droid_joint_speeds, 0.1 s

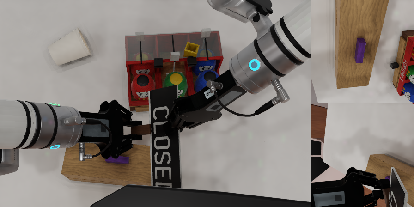R joints 52 74 58 88 -64 72 31, 259 -18 252, -22 65 -73, 12 -72 -68, 4. L joints -45 -61 -36 -117 99 -32 211, 277 42 198, 15 -61 -78, 97 -5 22, 16. Camera 105 21 764, 36 -3 -93, -8 -100 0

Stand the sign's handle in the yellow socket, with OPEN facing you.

[0.00, 0.00, 0.00, 0.00, -0.03, 0.00, 0.00, 1.00, 0.00, 0.00, 0.00, 0.00, 0.00, -0.01, 0.00, 0.47]
